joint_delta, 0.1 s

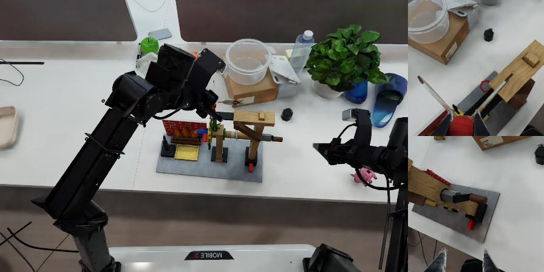R joints -24 66 70 -67 -45 -15, 269 -288 259, 57 52 -64, 20 -84 -50, 29. L joints -39 109 133 -67 7 8, 366 -19 350, 47 -55 -69, -76 -65 0, 18. Camera -20 -14 863, 48 3 -88, -2 -100 -4

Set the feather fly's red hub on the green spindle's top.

R500500500500500500501 L499500492510504501482
